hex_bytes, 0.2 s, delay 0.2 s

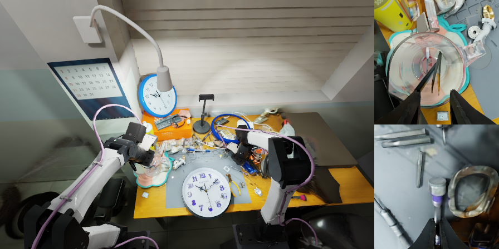R 285 810 411, 2 100 -2, 76 0 65, 3. L -177 650 354, 14 92 36, 93 0 -37, 27. Camera 822, 0 76 65, 100 0 0

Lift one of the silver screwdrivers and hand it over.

8787E17047F0806847FFF800800800800800800AFD
